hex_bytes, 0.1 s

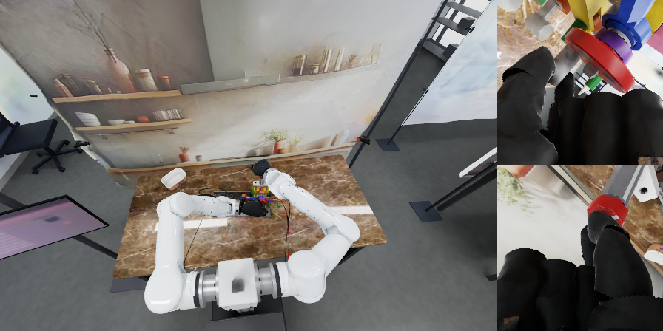R 40 879 635, -31 94 17, 21 24 -95, 0, tips 23 -139 197, 22 -143 178, -24 -127 100, -12 -128 91, 9 -120 81. L 52 1084 527, 48 84 26, 87 -49 -3, 15, tips -17 131 201, -10 148 189, -28 125 101, -16 123 93, 2 118 87. Camera 1262, -2 79 62, 100 2 0

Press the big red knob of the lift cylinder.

800800800800800800FFF800800800800800800800800800800800800800800800800800800800800800FFF800800800800800800800800800800800800800800800
